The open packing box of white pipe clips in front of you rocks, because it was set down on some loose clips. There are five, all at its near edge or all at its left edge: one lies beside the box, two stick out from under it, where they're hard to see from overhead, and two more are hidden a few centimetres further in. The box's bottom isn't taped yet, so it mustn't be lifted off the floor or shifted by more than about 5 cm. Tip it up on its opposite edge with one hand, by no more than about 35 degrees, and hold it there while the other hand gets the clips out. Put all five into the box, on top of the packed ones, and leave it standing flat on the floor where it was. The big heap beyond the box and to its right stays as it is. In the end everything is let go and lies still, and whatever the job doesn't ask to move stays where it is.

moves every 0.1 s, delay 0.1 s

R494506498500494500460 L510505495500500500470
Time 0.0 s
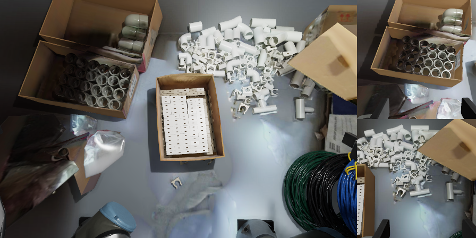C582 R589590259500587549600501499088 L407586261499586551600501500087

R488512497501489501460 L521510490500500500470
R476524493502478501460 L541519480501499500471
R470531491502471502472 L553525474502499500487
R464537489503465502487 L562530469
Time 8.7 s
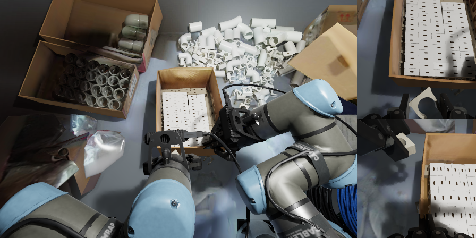C582 R520644252442577472491527596004 L497633245504598519599494510041

L504531557492498503490
L508543553493499504490
L509552540495500505490
L508551531497500504490
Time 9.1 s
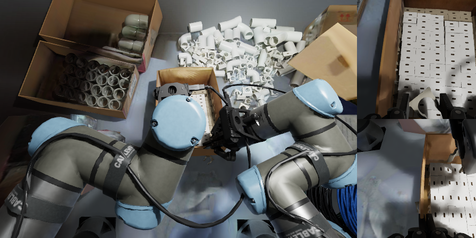C582 R520644252442577472491527596004 L499643268499600508599500514041

L506545517499500503490
L505540510499501502490
L502529501
L501522500
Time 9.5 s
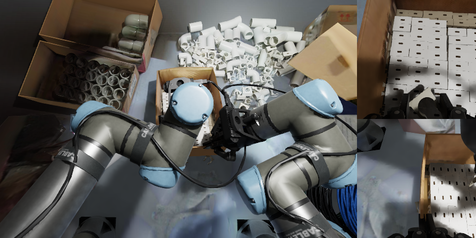C582 R520644252442577472491527596004 L501659274496600506599503514041

L500510498500500501517
L500505499500500501517
L500501499500500500517
L500501500500500500513
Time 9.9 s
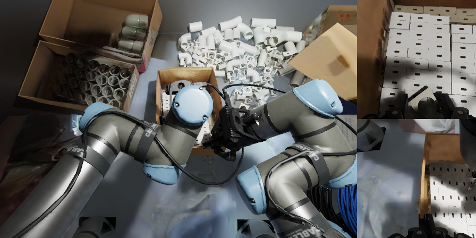C582 R520644252442577472491527596004 L501663274495600506599504513044

hold
hold
hold
hold
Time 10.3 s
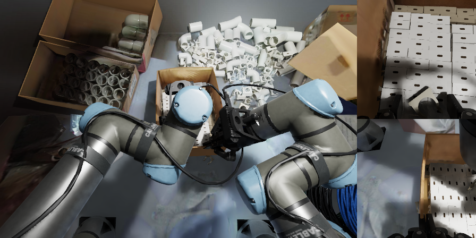C582 R520644252442577472491527596004 L501663274495600506599504514058

L501488500
L500476500501500499500
L498453491504499497500
L496440482506498494500
L495438465509498493500
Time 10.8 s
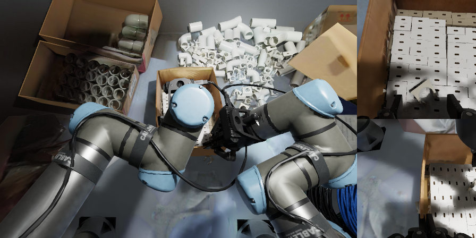C582 R520644252442577472491527596004 L501653272497600508599502514058

L495446455512498493500
L501468445516500496500
L506485443518502498500
L516514442520505502508
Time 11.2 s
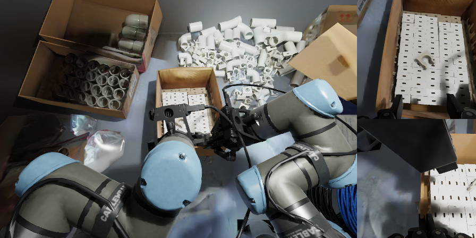C582 R520644252442577472491527596004 L500636256504597524599492515058

L521528443521505503508
L530546454518505504508
L533552463515504503500
L538560480509502504500
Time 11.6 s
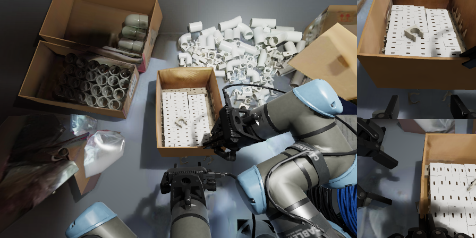C582 R520644252442577472491527596004 L507644238504589545599492507066

L540562489506501504500
L541561503501500504500
L541558508499499504500
L532544511497499503500
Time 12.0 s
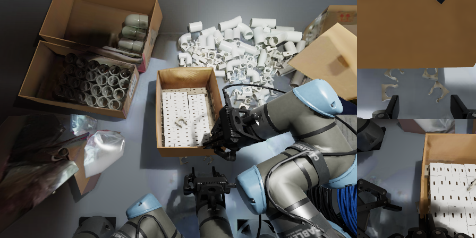C582 R520644252442577472491527596004 L523669233500585553600497505066

L524532508497499502500
L511514505
L504506502
hold
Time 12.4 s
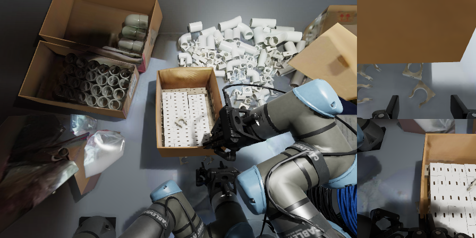C582 R520644252442577472491527596004 L531680236497587550600500506066

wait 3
L499507504
L499514507
L498522509
L498524509
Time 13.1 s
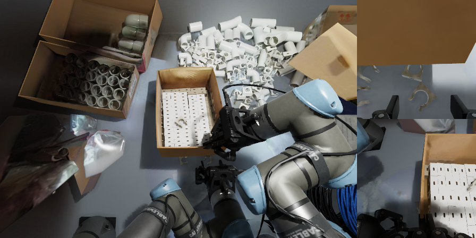C582 R520644252442577472491527596004 L531682237498587550600499506066

L498520507
L499515505
L499508502500499501460
L499504501500499501460
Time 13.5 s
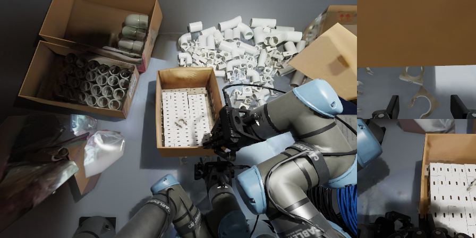C582 R520644252442577472491527596004 L530689239497587550600500506065

L499501501501500500460
L500500500500500500460
L500500500500500500460
L500501500500500501460
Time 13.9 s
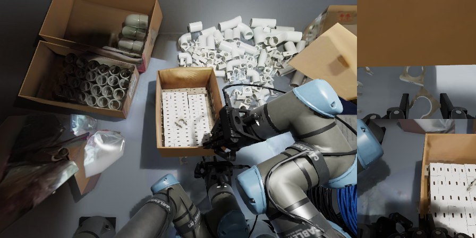C582 R520644252442577472491527596004 L530690240497586550600500506041

L500500500500500500460
hold
hold
hold
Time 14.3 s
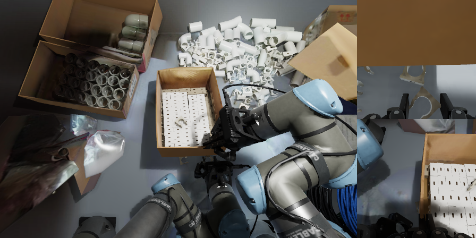C582 R520644252442577472491527596004 L530690239496586550600500507041

hold
L499490496
L498479492501501499490
L491459485502501498490
L483447482503502497490
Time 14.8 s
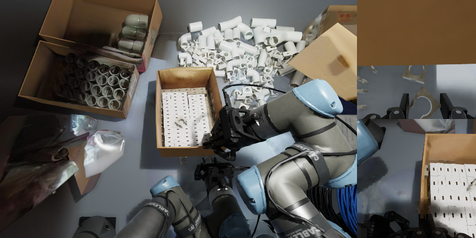C582 R520644252442577472491527596004 L530686238497586550600500507041

L472437483504501496490
L467437487504502495490
L462438494503501495490
L462439500501501495490
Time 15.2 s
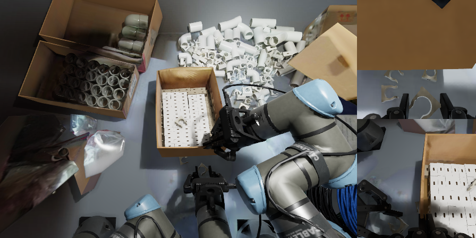C582 R520644252442577472491527596004 L519663232503584554600494504041

L462440510499499495490
L463441517496499495490
L467449531492498497490
L471456541490498498490
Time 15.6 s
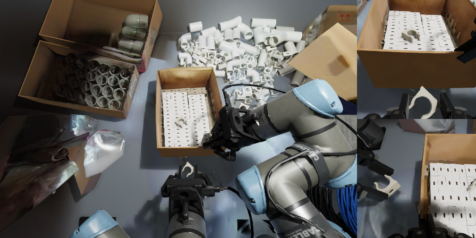C582 R520644252442577472491527596004 L506641237507585552599488505041

L480477554487498500490
L486492559486498500490
L494516563486498502490
L498528562487499504490
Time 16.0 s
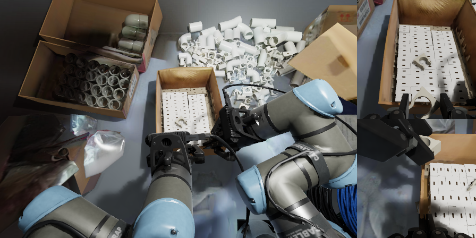C582 R520644252442577472491527596004 L499634256506593537599489509041

L502543557488500505490
L504547553489501505490
L504549542491500505490
L504547535493500504490
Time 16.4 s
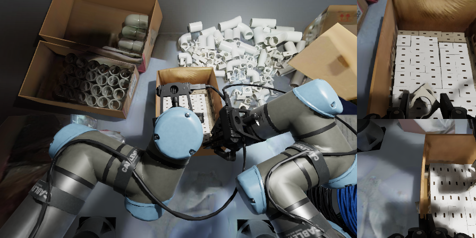C582 R520644252442577472491527596004 L500648277501597523599497510042

L503542522496500503490
L502538515497501502490
L501527506
L500521502
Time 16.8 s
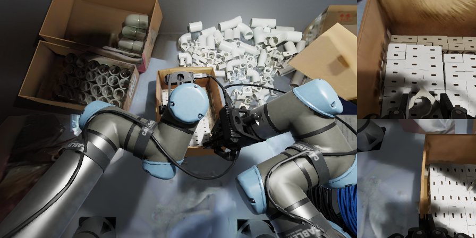C582 R520644252442577472491527596004 L501663285497598517599501510042

L500510500500500500517
L500506500500500500517
L500501500500500500517
L500501500500500500514
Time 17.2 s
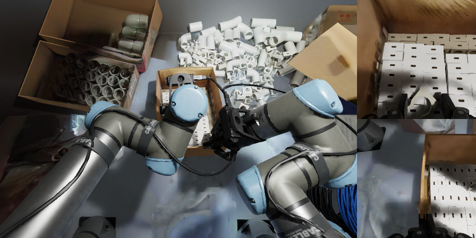C582 R520644252442577472491527596004 L501667285497598517600501510045

hold
hold
L499489499
L499476497
L498455485501499498500
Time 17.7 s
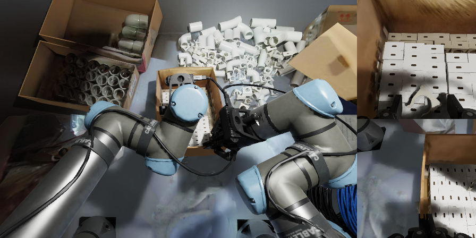C582 R520644252442577472491527596004 L501665285497599517600502510058

L497443473502499497500
L496440457503499496500
L496445449503499496500
L497455440504500497500
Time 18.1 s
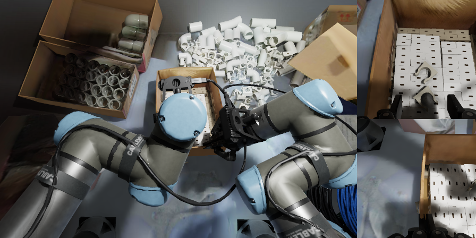C582 R520644252442577472491527596004 L499646274500598519599498511058

L499462436505501498500
L503485436507502500500
L506503440508501500500
L509531450509501502500
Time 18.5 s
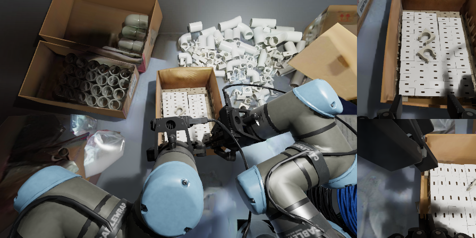C582 R520644252442577472491527596004 L499635254503597524599495510058

L510547457509502502500
L510564469508502503500
L509569477507501503500
L509571486507500504500
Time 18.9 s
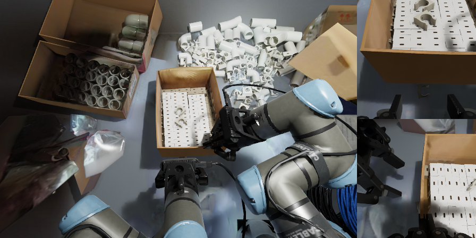C582 R520644252442577472491527596004 L502654236501593536600497507058

L509571489507500504500
L506555493505501503500
L504540496503500501500
L502518499
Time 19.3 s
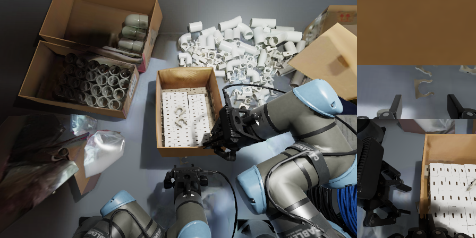C582 R520644252442577472491527596004 L505677233497590543600500507058

L501508499
hold
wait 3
L500507503
L500514506
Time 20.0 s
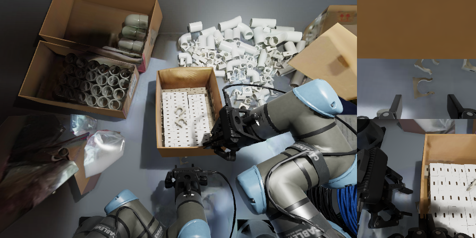C582 R520644252442577472491527596004 L505680233497590544600500507059

L500521508
L499522508
L499519507
L499515505
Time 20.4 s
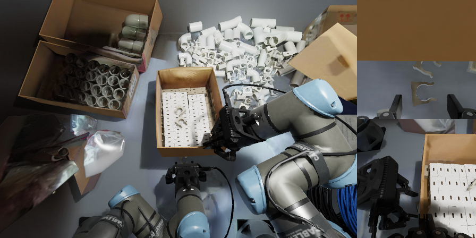C582 R520644252442577472491527596004 L505686235497590544600500507059

L500507502500499501460
L500503501500499501460
L500500501500500500460
L500500501500500500460
